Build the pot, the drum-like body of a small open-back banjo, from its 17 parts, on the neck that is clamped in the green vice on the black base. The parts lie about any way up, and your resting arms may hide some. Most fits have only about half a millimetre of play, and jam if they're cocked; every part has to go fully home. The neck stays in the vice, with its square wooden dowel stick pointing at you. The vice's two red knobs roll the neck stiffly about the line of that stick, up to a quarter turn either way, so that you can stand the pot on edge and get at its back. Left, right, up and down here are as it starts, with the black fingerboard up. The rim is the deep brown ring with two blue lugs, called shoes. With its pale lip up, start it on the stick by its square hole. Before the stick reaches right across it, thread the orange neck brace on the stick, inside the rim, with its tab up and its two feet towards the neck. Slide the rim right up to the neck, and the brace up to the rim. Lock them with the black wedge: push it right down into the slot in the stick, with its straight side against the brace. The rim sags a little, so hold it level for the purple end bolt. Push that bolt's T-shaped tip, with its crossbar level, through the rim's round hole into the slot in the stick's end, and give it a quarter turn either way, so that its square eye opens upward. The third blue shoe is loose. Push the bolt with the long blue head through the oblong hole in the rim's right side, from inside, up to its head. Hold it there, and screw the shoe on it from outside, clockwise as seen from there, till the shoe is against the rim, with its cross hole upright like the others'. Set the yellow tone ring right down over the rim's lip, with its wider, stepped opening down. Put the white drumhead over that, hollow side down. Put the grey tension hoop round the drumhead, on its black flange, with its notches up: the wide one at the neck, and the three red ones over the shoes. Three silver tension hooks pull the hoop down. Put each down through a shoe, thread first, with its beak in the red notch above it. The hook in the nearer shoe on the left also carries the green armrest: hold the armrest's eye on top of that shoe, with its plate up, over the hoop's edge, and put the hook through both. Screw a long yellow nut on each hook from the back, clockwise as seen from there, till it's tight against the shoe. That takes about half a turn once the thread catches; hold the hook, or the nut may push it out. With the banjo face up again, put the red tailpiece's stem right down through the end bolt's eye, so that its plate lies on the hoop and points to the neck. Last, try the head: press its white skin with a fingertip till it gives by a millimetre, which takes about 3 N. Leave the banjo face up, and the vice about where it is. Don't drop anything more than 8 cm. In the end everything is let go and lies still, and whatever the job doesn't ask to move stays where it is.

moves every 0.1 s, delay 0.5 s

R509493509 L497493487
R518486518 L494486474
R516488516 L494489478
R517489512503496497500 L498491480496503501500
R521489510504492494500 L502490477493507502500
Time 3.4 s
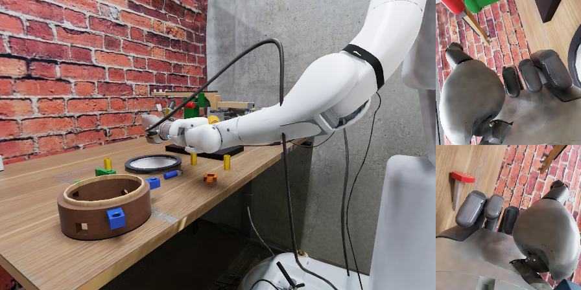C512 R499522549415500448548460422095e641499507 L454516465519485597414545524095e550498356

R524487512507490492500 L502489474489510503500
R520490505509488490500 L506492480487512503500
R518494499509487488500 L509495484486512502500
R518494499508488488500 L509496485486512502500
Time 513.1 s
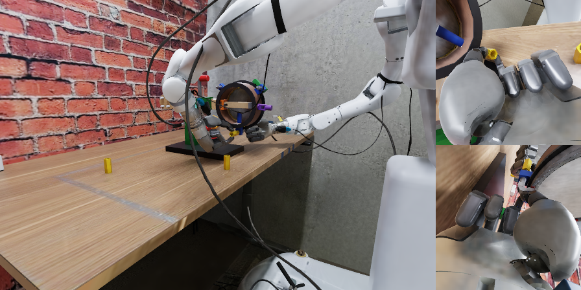C512 R524534490448503414575453453000e665497503 L513535468594500533502600494015e517469375

R501500498
hold
hold
hold
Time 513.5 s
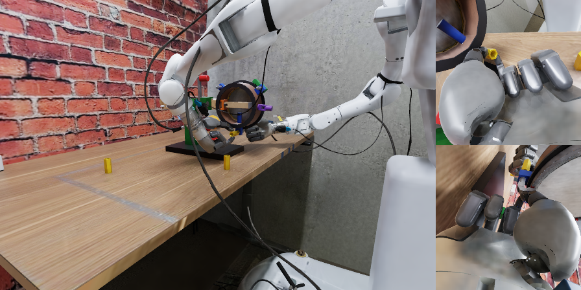C512 R524534490448503415575453453000e665497503 L513535469594494534511599488015e515467382

L501500501502500502490
L501500501503500505490
L501500501505500507490
L502499500507500509490
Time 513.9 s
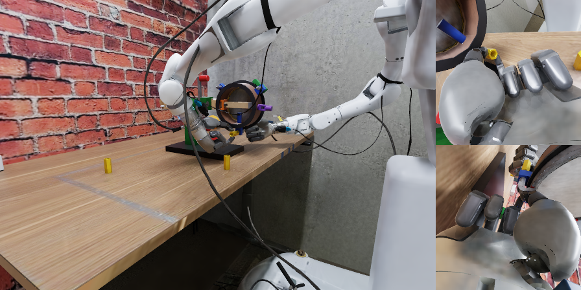C512 R524534490448503414575453453000e665497503 L513535469594493534511599488015e515466381

L503498498508500511490
L503498498509500512490
L503498499509500512490
L503500500509500512490
L503501501509500512490
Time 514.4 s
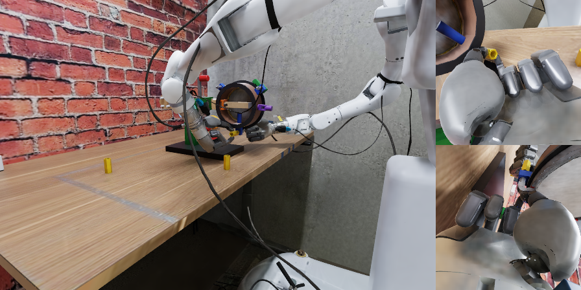C512 R524534490448503414575453453000e665497503 L513535469594500534502600494015e516468375

L502501501509499512490
L502500500509499513490
L503500500509500513490
L504499499509500513490
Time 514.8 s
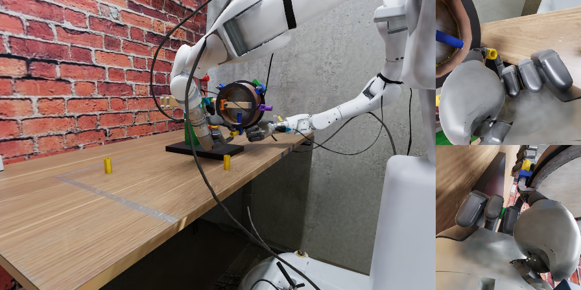C512 R524534490448503414575453453000e665497503 L513535469593513535484598506015e519471363

L504499499509500513490
L504499499509500513490
L503499499509500513490
L503500499509500512490
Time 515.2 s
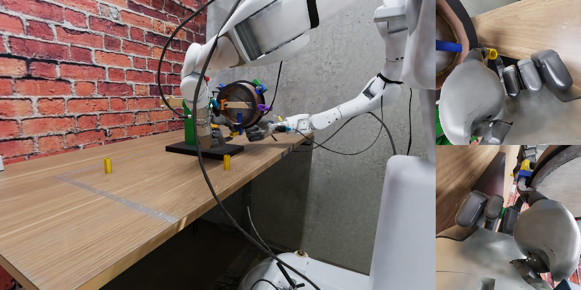C512 R524534490448503414575453453000e665497503 L513535469589524538468594516015e523473355

L503500500508499512490
L503501500508499513490
L503500499509500513490
L504500497509500513490
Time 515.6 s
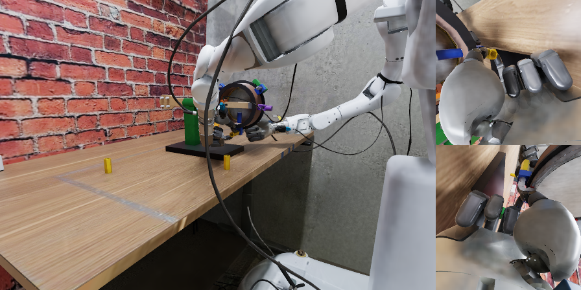C512 R524534490448503414575453453000e665497503 L513535469583536542451583526015e528474346

L504500496509500513490
L504501497508499512490
L503503499508499512490
L502504500508500512490
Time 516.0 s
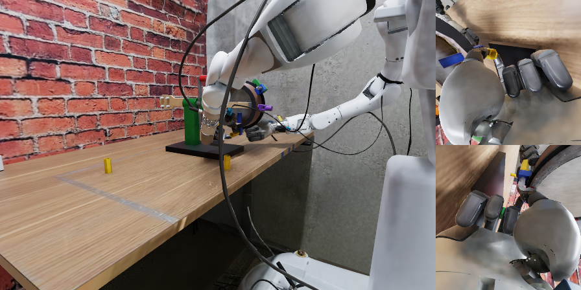C512 R524534490448503414575453453000e665497503 L514536469576545547437569535015e533475338

L502506500508499512490
L503506499508499512490
L505506497508500512490
L506504493508501512490
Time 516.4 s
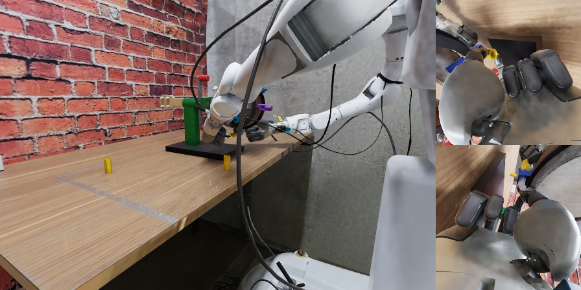C512 R524534490448503414575453453000e665497503 L514536468566553554425551541015e538475333

L505504494508500512490
L503507496507499512490
L502509501505497512490
L503509504505498512490
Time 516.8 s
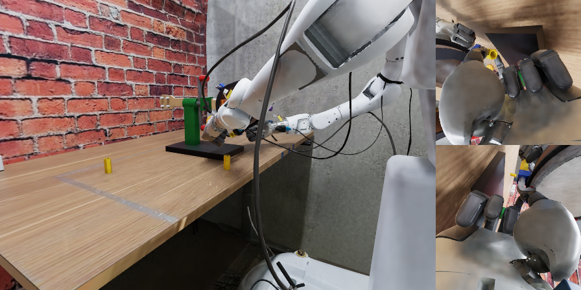C512 R524533490448503414575453453000e665497503 L514536469555557561417530546015e542477331

L504509502506499512490
R500501498 L504507497507501509490
R500502498 L508505495507502507490
R500502498 L507504495505502505490
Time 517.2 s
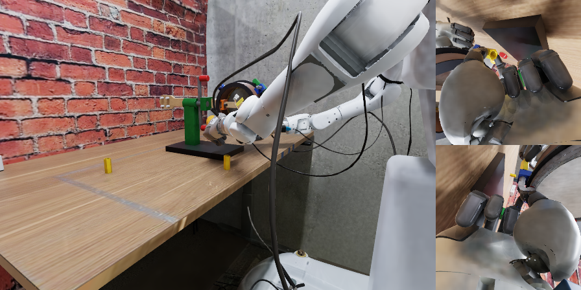C512 R524533490448503414575453453000e665497503 L514536468543559569413508548015e545480331

R501502499 L505506501503501504490
R501502499 L504508505499499502490
R500502499 L504509507497498500490
R500502498 L505507504
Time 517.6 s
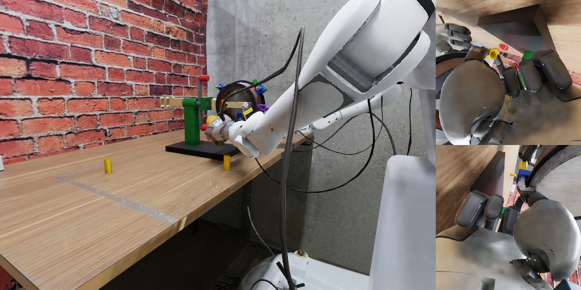C512 R524533490448503415575453453000e665497503 L515537469533557575412489547015e548484333

R500503497 L505507502
R501503496 L505506501
R501503496 L505506501
R501503496 L505506501
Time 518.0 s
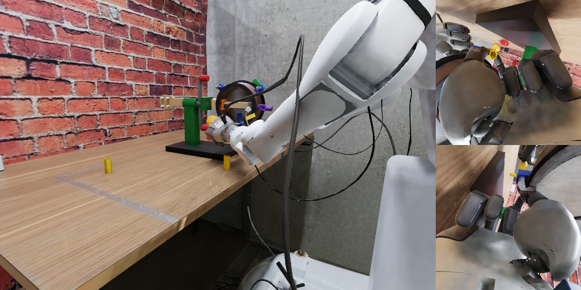C512 R524533491448503415575453453000e665497503 L515537469529556578413482545015e549486334

R500503496 L504506501
R500503497 L504506501
R501503496 L505506501
R501503496 L505505501499501500514
R500503496 L505505500499501500510
R500503496 L505505499499501499514
R500501499 L501502496499500500507
L498502493499500500508
L495502490499500500505
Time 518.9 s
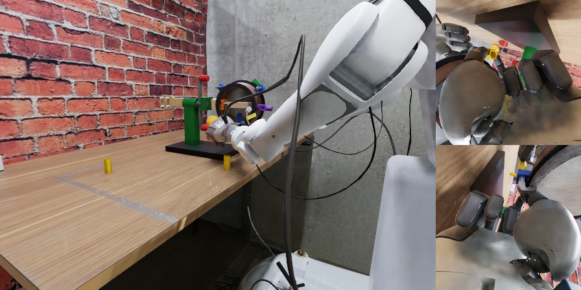C512 R524533491448503415575454453000e665497503 L515537470528556578412482545015e549487334

L494502489495500493509
L493502489491500486507
L495498492490501484500
L496497495490501485500
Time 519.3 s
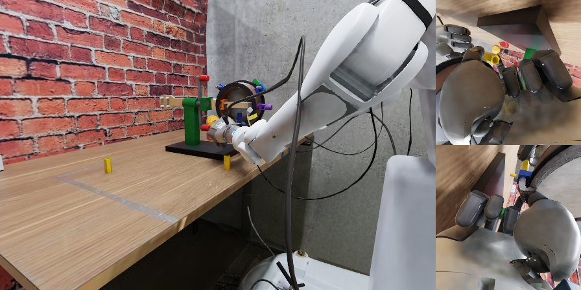C512 R524534490448503414575453453000e665497503 L516538469529557577413483546027e549486334

L496497497490501485500
L496495498490501485500
L496495499490501485500
L496495500490501485500
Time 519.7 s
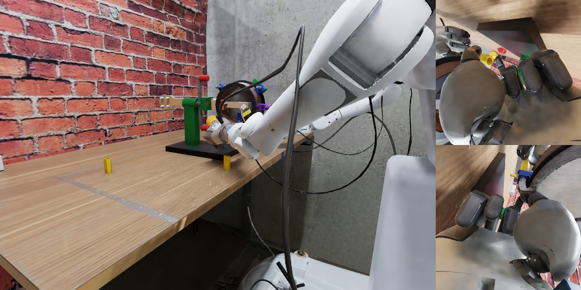C512 R524534490448503414575453453000e665497503 L514540466539558571412503547035e547481331

L497496501490501485500
L496496501490501485500
L496495501490500485500
L495495501490500485500
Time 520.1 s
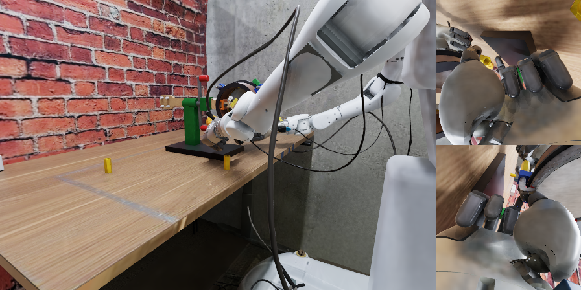C512 R524534490448503414575453453000e665497503 L514540465552557563415527546035e543477329

L496494502491501485500
L495495502490501485500
L495497501490500485500
L496497501490500484500
